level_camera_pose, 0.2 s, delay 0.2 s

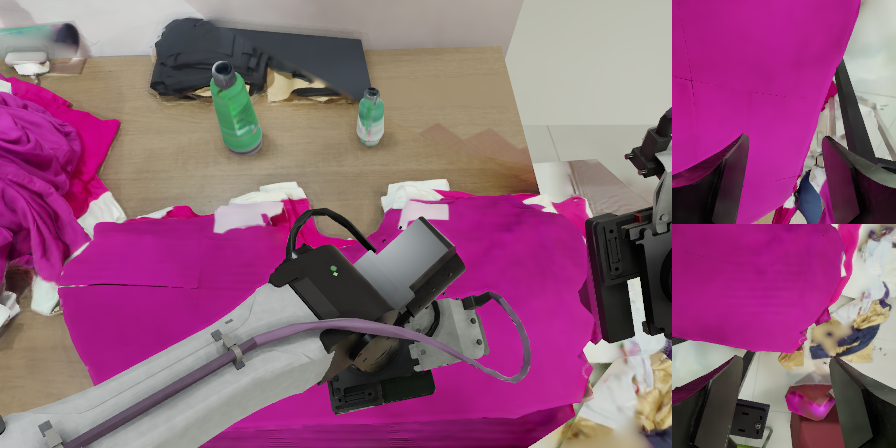R 257 458 218, -12 74 67, 97 -7 25, 70. L 10 605 194, 19 96 18, 17 15 -97, 60. Camera 726, -1 85 52, 100 1 0
R564614304488574567597493525070 L502651298519596518517515403060

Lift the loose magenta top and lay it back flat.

R562614297476575562593500536070 L496666291499600504504504400060
